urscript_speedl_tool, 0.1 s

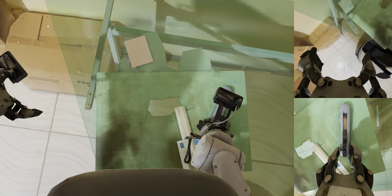R 191 1027 160, 14 88 46, 91 6 -40, 30. L -311 913 222, 45 81 39, 65 0 -76, 120. Camera 1047, 0 97 22, 100 0 0

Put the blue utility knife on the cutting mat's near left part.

speedl(in_tool([-0.003, -0.004, -0.012, 0.00, 0.00, 0.00]), a=5) # right
rq_move(255) # right
speedl(in_tool([0.000, 0.000, 0.000, 0.00, 0.00, 0.00]), a=5) # left
rq_move(0) # left
